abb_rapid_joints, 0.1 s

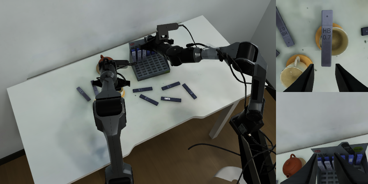R joints 49 108 -77 92 -36 -67, 485 -71 238, 91 2 -42, -7 -98 -20, 26. L joints -10 113 -83 -2 54 5, 399 160 96, 17 -8 -98, -45 -89 -1, 31. Camera -250 365 1123, 48 -25 -84, -46 -89 0
T_ROB_R: MoveAbsJ [49.1,107.8,-77.1,91.5,-36.2,-66.7], vmax, fine, tool0;
T_ROB_R: g_MoveTo 25.9;
T_ROB_L: MoveAbsJ [-9.6,113.0,-82.5,-1.9,53.5,4.5], vmax, fine, tool0;
T_ROB_L: g_MoveTo 30.8;

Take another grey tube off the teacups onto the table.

T_ROB_R: MoveAbsJ [50.0,104.7,-76.8,90.4,-37.9,-66.0], vmax, fine, tool0;
T_ROB_R: g_MoveTo 24.9;
T_ROB_L: MoveAbsJ [-10.0,114.4,-82.7,-2.2,52.9,6.2], vmax, fine, tool0;
T_ROB_L: g_MoveTo 31.1;
